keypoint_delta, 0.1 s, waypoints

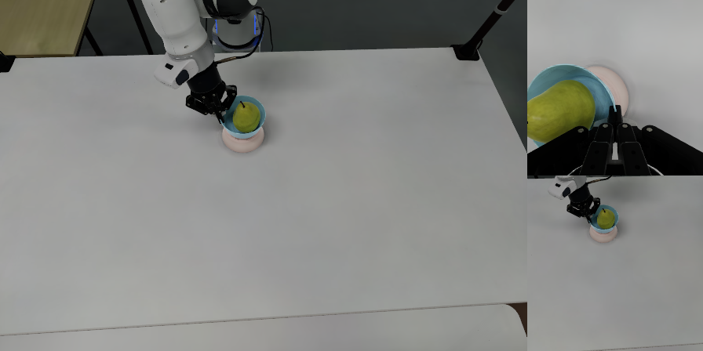R -95 664 479, 22 96 -14, -97 21 -12, 3. Camera 755, 2 90 43, 100 -2 0

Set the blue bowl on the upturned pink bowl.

R498494507496498487505496489
